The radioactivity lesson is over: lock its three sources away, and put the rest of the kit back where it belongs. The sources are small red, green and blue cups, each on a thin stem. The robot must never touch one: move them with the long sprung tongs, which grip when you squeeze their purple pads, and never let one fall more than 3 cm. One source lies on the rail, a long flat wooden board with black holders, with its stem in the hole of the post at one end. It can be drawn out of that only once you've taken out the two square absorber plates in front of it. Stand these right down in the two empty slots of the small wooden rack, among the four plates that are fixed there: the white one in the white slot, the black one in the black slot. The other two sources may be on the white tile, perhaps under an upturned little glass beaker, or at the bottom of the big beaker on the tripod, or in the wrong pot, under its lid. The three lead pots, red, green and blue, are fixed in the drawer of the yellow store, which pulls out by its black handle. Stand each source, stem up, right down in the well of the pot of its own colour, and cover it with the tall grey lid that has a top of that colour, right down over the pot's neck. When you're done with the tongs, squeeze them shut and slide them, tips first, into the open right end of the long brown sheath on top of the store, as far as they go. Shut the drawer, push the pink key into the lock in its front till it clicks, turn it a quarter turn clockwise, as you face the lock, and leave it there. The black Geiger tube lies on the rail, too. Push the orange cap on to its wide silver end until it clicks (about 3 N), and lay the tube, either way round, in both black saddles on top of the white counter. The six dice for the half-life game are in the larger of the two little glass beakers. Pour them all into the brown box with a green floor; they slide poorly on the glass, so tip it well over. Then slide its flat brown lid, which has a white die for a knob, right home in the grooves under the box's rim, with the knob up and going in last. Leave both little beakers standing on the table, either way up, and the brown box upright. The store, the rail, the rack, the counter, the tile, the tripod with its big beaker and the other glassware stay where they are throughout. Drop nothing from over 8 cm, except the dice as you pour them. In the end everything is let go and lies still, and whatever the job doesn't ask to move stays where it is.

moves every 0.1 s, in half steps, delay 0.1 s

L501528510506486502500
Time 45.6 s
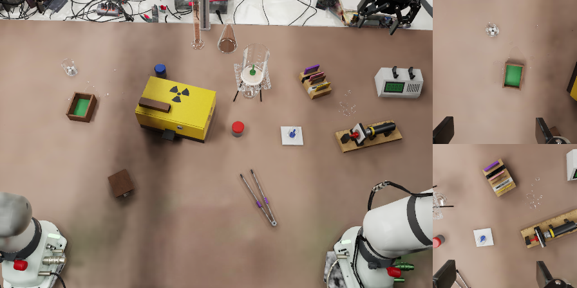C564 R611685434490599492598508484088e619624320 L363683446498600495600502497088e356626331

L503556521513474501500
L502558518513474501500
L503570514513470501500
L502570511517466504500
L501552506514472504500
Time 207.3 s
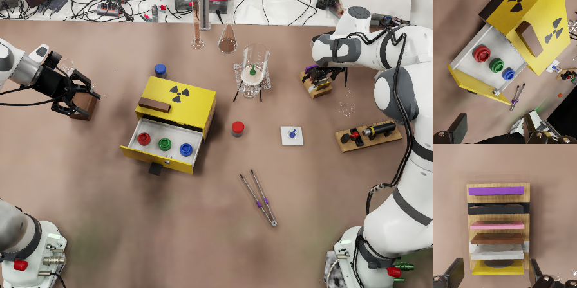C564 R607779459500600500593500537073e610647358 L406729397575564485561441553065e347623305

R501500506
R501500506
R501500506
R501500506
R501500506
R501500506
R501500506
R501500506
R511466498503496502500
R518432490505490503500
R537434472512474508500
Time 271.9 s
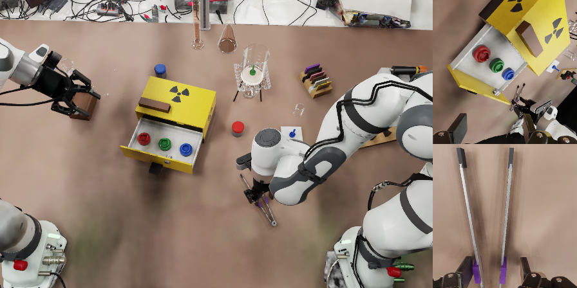C564 R542793341510597479590500543056e600633336 L406729397575564485561441553065e347623305

R491504492
R490504493
R492504490
R497502491
R502502494
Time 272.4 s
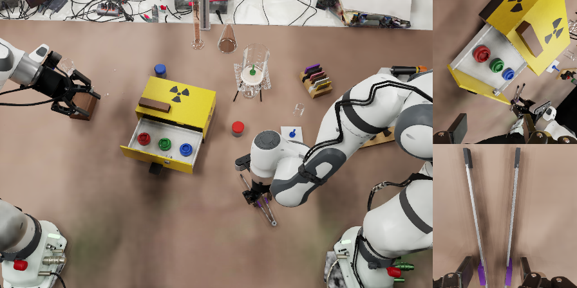C564 R540794340509598480591501542056e599633336 L406729397575564485561441553065e347623305

R504502498
R504500500
R504500500
hold
hold
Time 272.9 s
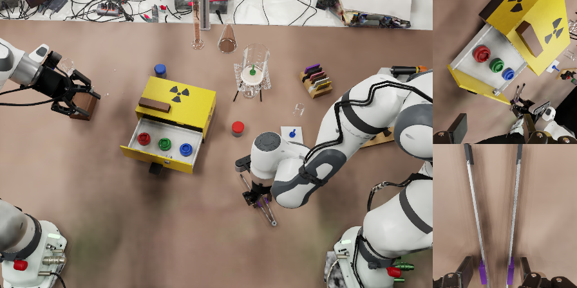C564 R540794339508598480591501542056e599634337 L406729397575564485561441553065e347623305

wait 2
R501498503501500498473
R501498503501500498473
R501498503501500498474
R501498503501500498490
hold
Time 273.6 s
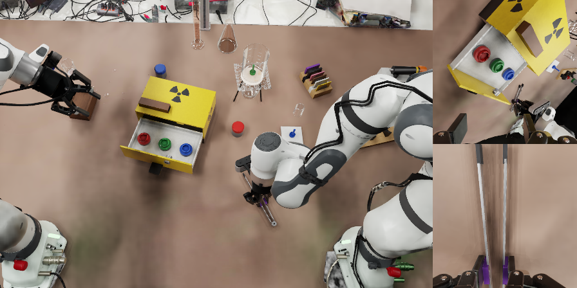C564 R540794339508598480591501542028e599634337 L406729397575564485561441553065e347623305

hold
hold
hold
hold
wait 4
R492478505500504500500
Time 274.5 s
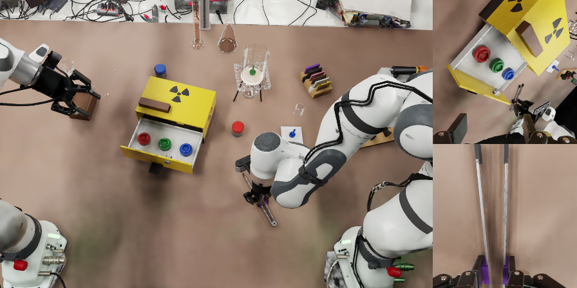C564 R540794340509598481591500542029e599633336 L406729397575564485561441553065e347623305

R487458506502510501500
R466460512502526501500
R452468519502538501500
R443482522500546500500
R433490519497552501500
